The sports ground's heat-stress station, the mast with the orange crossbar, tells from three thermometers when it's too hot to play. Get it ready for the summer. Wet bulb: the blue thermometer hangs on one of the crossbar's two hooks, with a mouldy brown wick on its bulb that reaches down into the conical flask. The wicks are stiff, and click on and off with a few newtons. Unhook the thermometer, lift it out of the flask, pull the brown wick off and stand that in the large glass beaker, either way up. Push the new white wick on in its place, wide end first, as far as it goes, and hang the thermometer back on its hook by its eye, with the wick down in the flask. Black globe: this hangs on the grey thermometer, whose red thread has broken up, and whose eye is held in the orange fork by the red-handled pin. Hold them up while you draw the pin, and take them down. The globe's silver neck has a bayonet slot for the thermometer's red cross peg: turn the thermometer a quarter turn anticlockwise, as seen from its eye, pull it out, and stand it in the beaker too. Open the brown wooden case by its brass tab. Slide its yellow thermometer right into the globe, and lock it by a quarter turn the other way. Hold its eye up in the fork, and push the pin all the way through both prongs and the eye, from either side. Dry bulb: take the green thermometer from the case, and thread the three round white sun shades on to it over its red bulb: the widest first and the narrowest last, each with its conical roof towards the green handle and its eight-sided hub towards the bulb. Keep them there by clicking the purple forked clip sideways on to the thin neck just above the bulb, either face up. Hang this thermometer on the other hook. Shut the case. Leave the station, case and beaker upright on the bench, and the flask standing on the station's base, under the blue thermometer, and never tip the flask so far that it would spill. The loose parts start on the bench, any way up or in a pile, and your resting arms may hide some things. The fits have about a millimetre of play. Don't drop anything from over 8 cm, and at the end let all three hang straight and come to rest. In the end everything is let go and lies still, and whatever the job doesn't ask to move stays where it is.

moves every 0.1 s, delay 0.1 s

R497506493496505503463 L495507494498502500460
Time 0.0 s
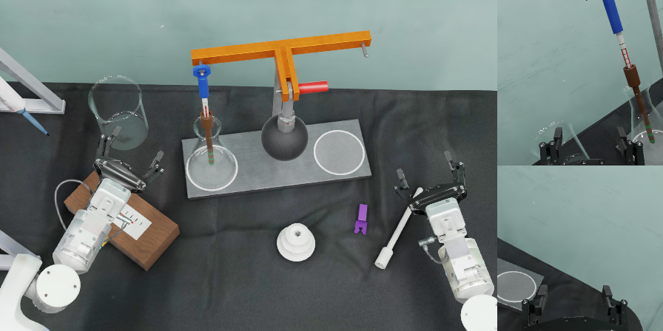C563 R570748372479506598590462522071e598731229 L454745380538502593585540464070e404729244

R494513486493510506463 L490515487495504500460
R485523474488517511474 L476526472490507498460
R481531466483523514492 L468532460487509495469
R474535459481526517500 L460538452484508493481
R474536458481528519500 L461540448483507490491
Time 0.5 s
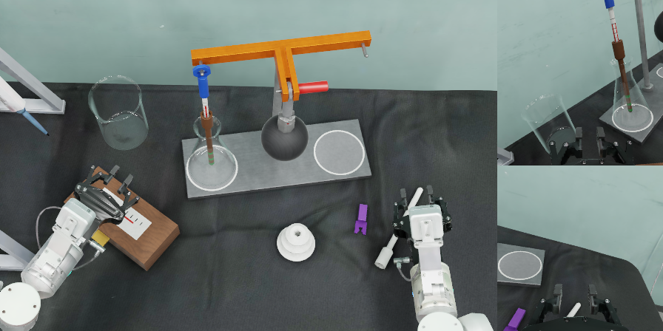C563 R567759361507526596597477499034e588737222 L446756367549513586582527450015e397725236

R473536458481528519500 L465546452484505491500
R473535459481528519500 L468553458485503494500
R478527468485522515500 L479541472489501497500
R482521477488516512500 L487526485493499499500
R489516483491512508500e483500507 L494518490496500499500
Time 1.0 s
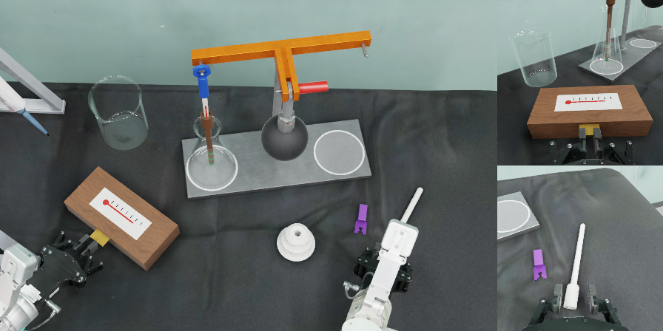C563 R558775342535559573591497459034e558745218 L432775348557525578580504440010e391720227

R490513487493510507500e495500508 L494520489495500499500
R496504495497504502500 L496513493497500499500
L499505497
hold
hold
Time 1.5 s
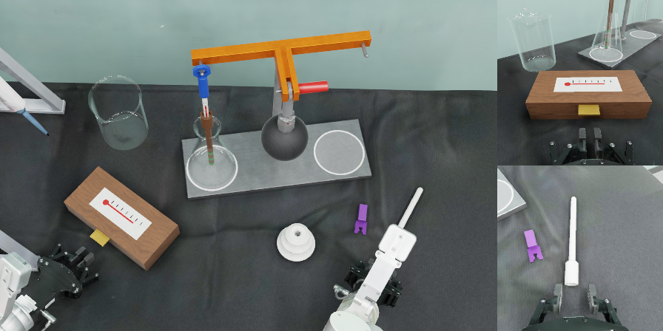C563 R555779337538567564586499449034e553744220 L430781345557528577580501440010e392721227

hold
R503503510501501501500 L507504507
R506506520501501502500 L513507514
R508508519 L514504517
R507508514e516499515 L511501516
R505507507e518499511 L507491511
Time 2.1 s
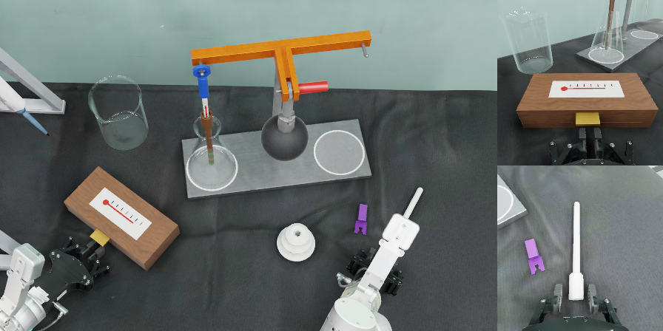C563 R556782343536568564586502449034e554744225 L435783350558528577580500440010e394723230

R506503505 L505483506
R503501503500500499474 L504475506
R501501501500500500474 L504472507
R500500500500500500483 L507469511494500504500
R500500500500500500490e510499503 L510468513488501509500
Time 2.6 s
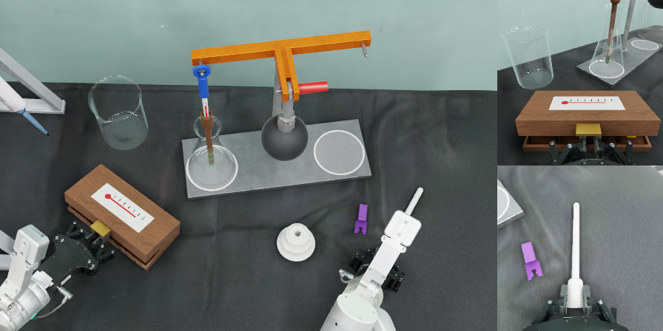C563 R558783345537567564586501449019e559744227 L438774353556534576581498441010e392720233

R496485500501497500490e513499502 L514464518488502512500
R493470500502493499490 L516467521488501513500
R482473500503486499490 L519472523487501512500
R475486499503480498490 L520474526487501512500
R467490495502470500490 L522478529487501512500
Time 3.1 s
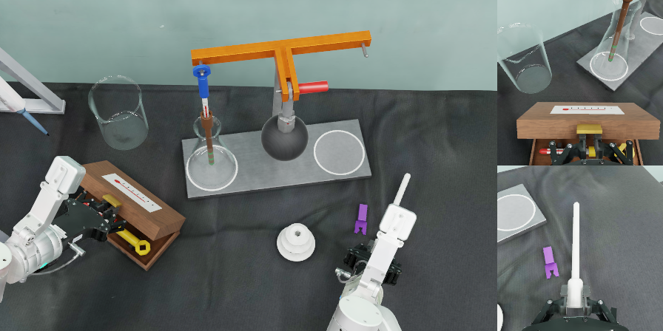C563 R552774345528565571592502462019e566743227 L443764361547561563580499441010e390714245

R462486492502462502490 L524482530487501511500
R468482489502460504490 L524489530487500510500
R473482488501460505490 L523494528488500510500
R476482490501461506490 L517497521491501508500
R476485490502462506490 L512498515494501505500
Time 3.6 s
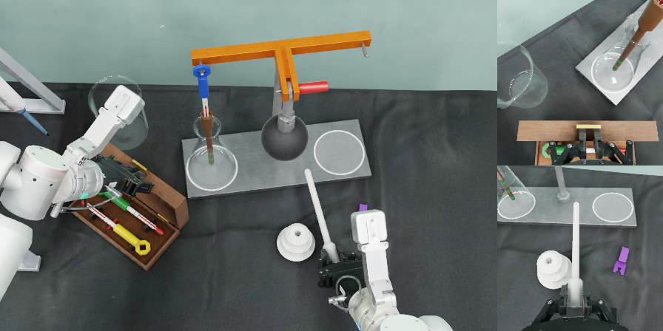C563 R531767340469562572595512530019e591735226 L453760373534582545580499440010e403709270

R474491492503464504490 L506500511495500504500
R472497493504464502490 L507501509495500504500
R461504495505463500490 L500495501498500503500
R455509497506462497490 L494489494e489490498
R444514498507462494490 L490487490e482490493
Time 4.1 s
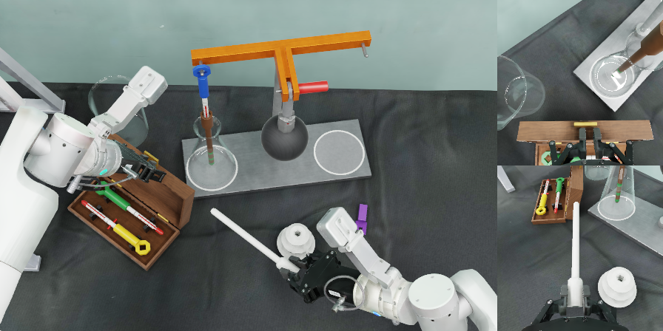C563 R510767332424557532546513588019e601721244 L456758376531587538580499439010e408703278

R440517502508463491490 L487488490
R447516502506471491490 L493492494
R457513504504478493490 L496497498
R471520503503486495490
R479528502502490496490
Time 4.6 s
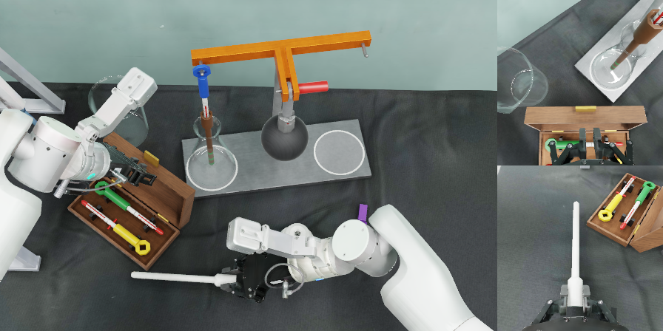C563 R489776331424565502504501600019e586717266 L453755373529587539580500439010e404701276

R490522500501495498490 Le496492501
R496510501 Le495491501
R499502502500501501514 L497499501
R500501501500501500514
R499500500500500501511
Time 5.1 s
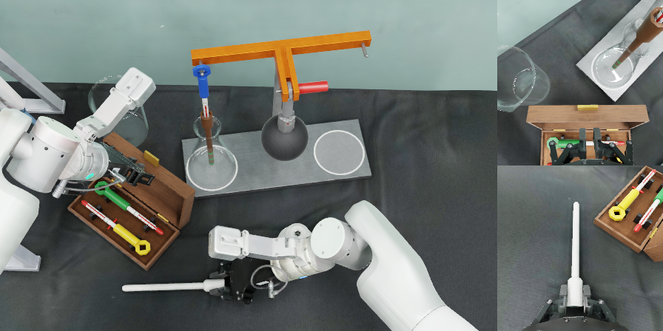C563 R485783332426567498497500600025e578717270 L452755373529587539580501440010e403699276

hold
hold
hold
hold
R506495500
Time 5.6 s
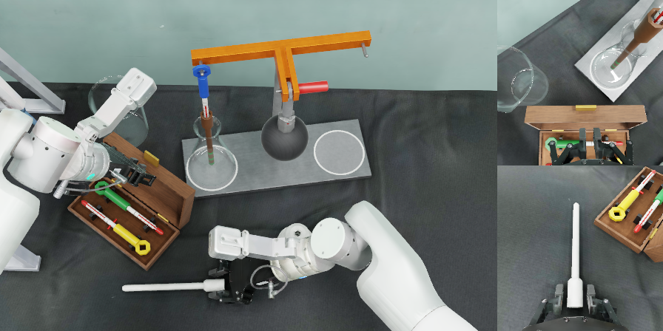C563 R485783331425567498497500600031e579717270 L453755373529587539580500440010e403699276

R512490501
R514481502500504500500
R513473503499508501500
R504462502499516504500
R497457503499523506500 Le497491501
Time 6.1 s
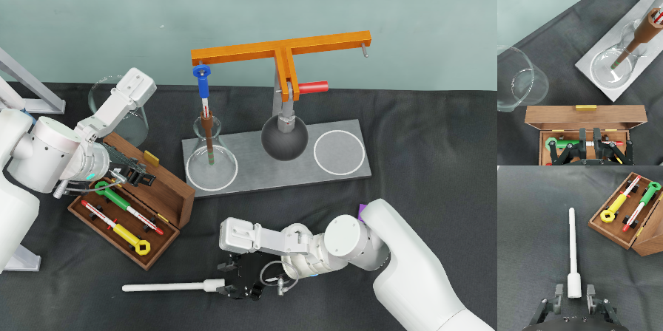C563 R489774332425566504506501600031e584717267 L453755373529587539580500440010e403699276

R491445509501528511500 Le496489502
R490437518503533514500 L497500501
R492437530507534516500
R491440537511533517500
R492447546514533515500
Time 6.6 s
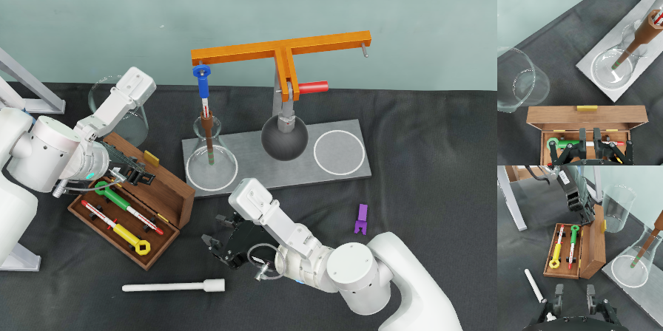C563 R486745345428547551559501581031e585727254 L453755373529587539580501440010e402696277

R492451550515533514500
R492454553517533512500e433516500 Le497489501
R493457554518533510500e431504510 Le496488501
R492470538513524508500 L496500500
R491481525509515505500
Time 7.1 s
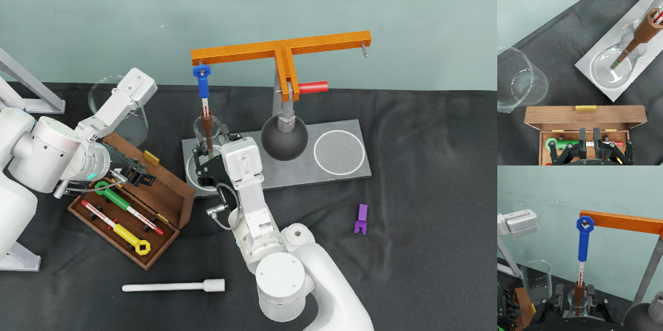C563 R486721372467513593594499534031e559735253 L453755373529587539580501440010e401694277

R496485521508513503500e481487519
R497485521507513502500e485483524
R497489513505507500500
R496494505 Le498492501
Le499493501
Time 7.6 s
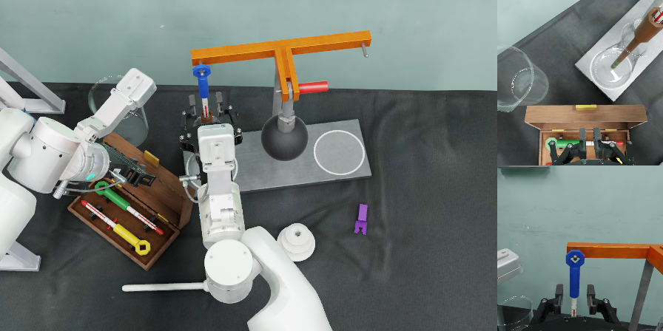C563 R484715381485500599599501515031e549730260 L453755373529587539580500440010e401694277

L498500501
hold
hold
hold
hold
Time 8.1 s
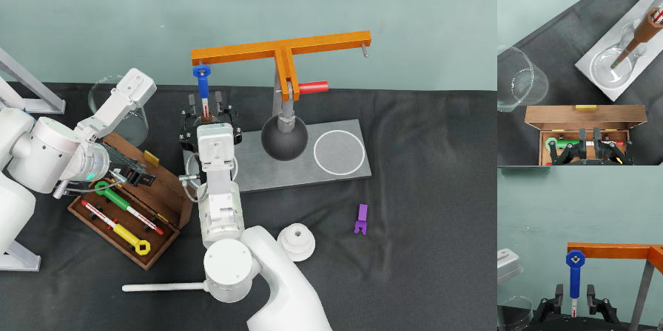C563 R484715381485500599599501515031e548730260 L453755373529587539580500439010e400692277

hold
hold
hold
R498500510
R497500520499500500500
R497499521
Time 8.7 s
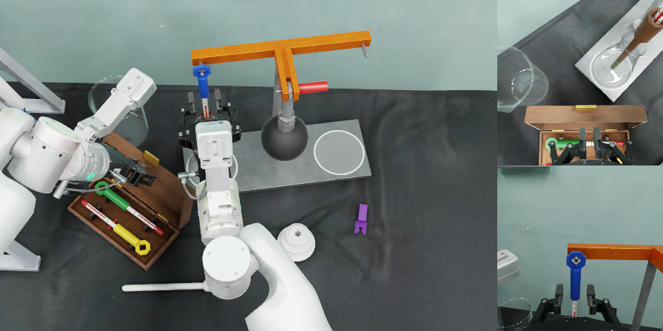C563 R483715383485500599599500515031e548729261 L453755373529587539580500440010e400692277

R498497517e505483520
R499499509500500500474e511486517
R502497504501500497474 Le498491501
R502496498503500499484 Le498490502
R501494495505500500493 L497500500
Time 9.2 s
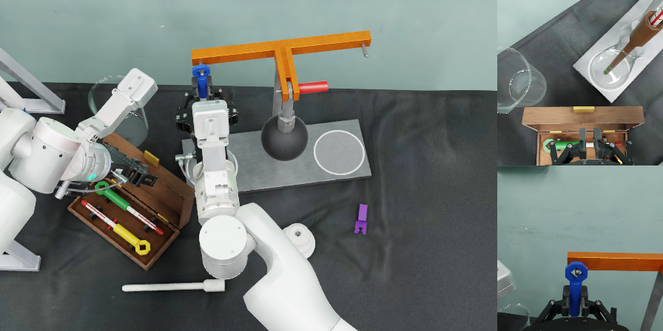C563 R482714388486500599599500514014e549724268 L453755373530587539580500440010e400691278

R502494489509500501493e513501500
R503496484512500502493e516502499
R502492481515500501490
R503490481515500501490 Le499490502
R502475484508500501490 Le499490502
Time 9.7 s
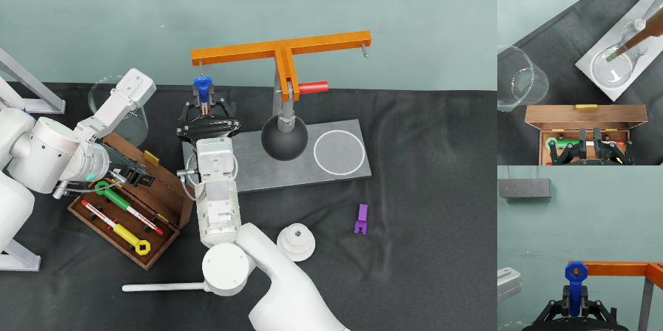C563 R483709382486479597599500514014e554725267 L453755373529587539580500440010e400690278

R503459488 L498499501
R502444489e515487513
R503442490e514484516
R501448491 L503493491499502497525
R501456492 L506485484499504494525
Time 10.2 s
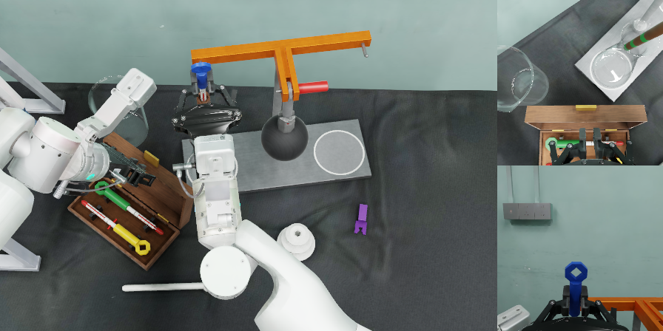C563 R484689376487476596599500514014e559722270 L453755373530587538579500439013e398687277

R503464494 L508469472502510489518
R503466494 L511456463505515485505e467478468
R504484493498496504490e513493505 L511445461509523485500e468476466
R505502491495492508490e519500498 L515442461513529486500
R511526486491488516490 L520455472511526494500
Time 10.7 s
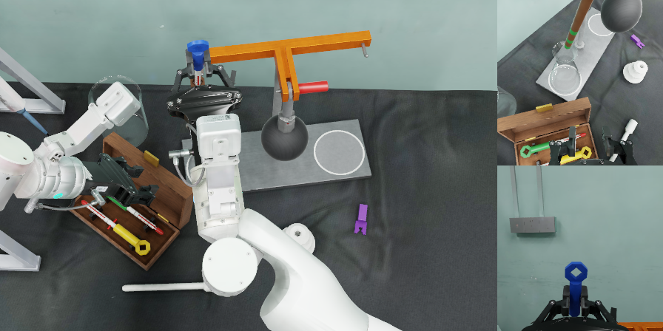C563 R485676372482478596598506519014e562721270 L462732355563572531552491415035e388680267

R512541479488483524490 L523472482508521501500
R512560474484487527490 L525483491505515503500
R511568472482493526490 L519491495503509503500
R503554477484496518490 L510497498501504502500
R503536485488498511490 L504499499
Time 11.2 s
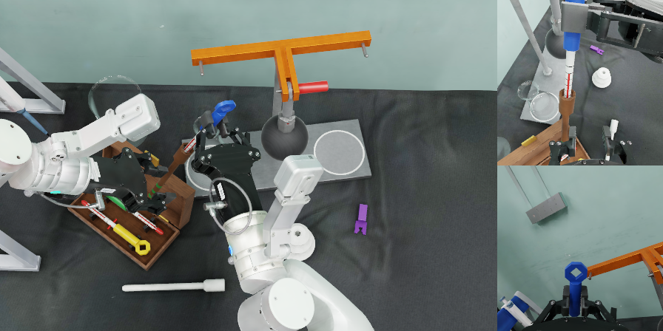C563 R488698361470491595582548530014e570731257 L469724350566572522532501405035e388676267

R502520490492499508490
R502517492493499506490
R502510495496499503490
R502503498
hold
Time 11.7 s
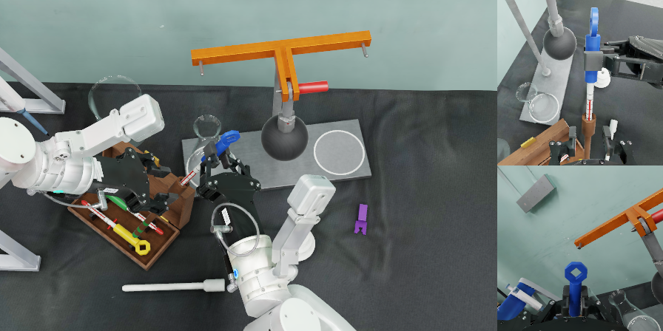C563 R489707357469499595576560526014e570735250 L470724350566572522531501405035e388676267

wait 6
L506508501498504495500
L512515502497507491500
L510518503497504495500
L509514502
L506506501500500500473
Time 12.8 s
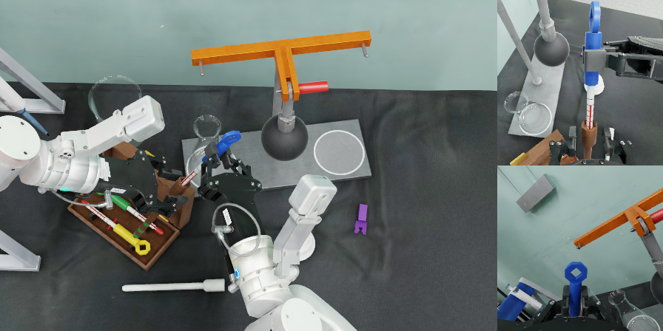C563 R489707357469499595576560526014e570735250 L474728351572567516525496403035e390678270

L502503500500500500473
L500500500500500500481
L500500500500500500490
L500500500500500500490
L500501500500500500490
R502498501 L498502500
R503496501 L497504499
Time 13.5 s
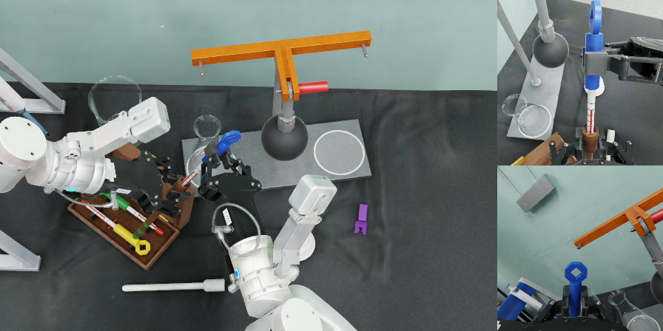C563 R489707357469499595576560526014e570735250 L475729351573567516525496403019e391679271

R506492502 L494508498
R508488503 L491512498
R511484504 L488515498
R514479505502502501490 L486518498
R510486504 L491515508504495501490
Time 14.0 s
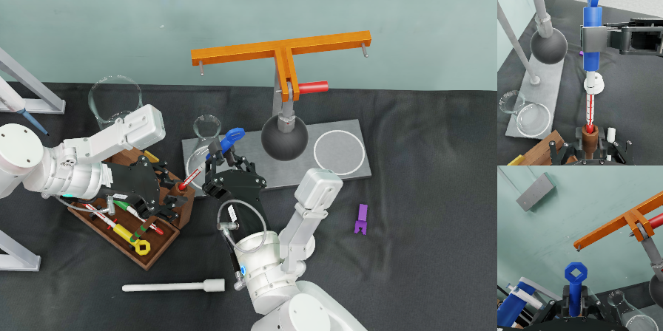C563 R491704357468500595576560526014e572735251 L473732350573567515524496403019e390680270

R502497501 L498509519510493501490
L494491532517487500490
L489473545524482499490
L482457549526481496490
L481452547524482495490
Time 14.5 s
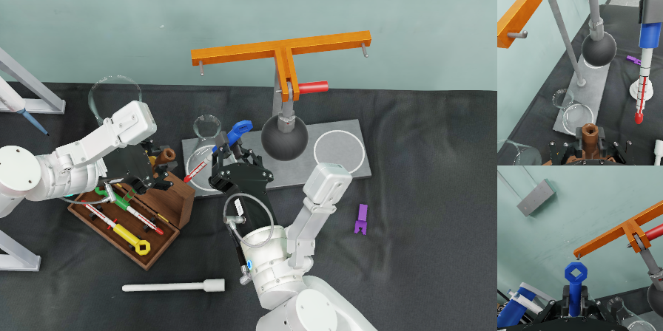C563 R493702358469499595576560526014e572734251 L467726369564554554548526416019e388683266

L477460553525480491490
L479470557526481487490
L485497542517486488490e511527508
L492512527510491490490e513527508
L496516518506494491490
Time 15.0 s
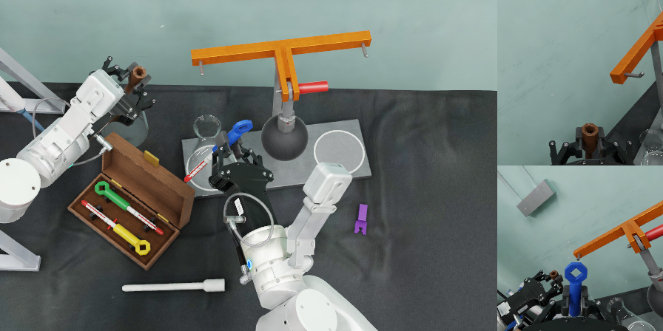C563 R493702358469499595576560525014e572734252 L458713391551520584573541445019e389688266

L496516515505495493490
L497509509503497497490
L499505503
hold
hold
